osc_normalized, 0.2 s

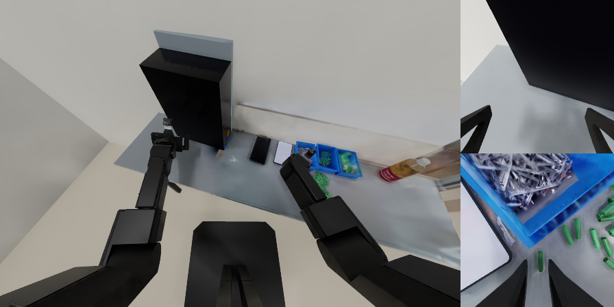R 493 -284 25, 23 -30 -93, -78 -62 1, 22. L 608 288 146, 84 13 -53, 4 -98 -18, 99. Base. Camera 219 27 655, 51 0 -86, 0 -100 0

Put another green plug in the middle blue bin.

[-0.008, -0.014, -0.041, -0.001, 0.016, 0.010, 0.54, 0.000, 0.000, 0.000, 0.000, 0.000, 0.000, -0.98, 0.000, 0.000, 0.000]
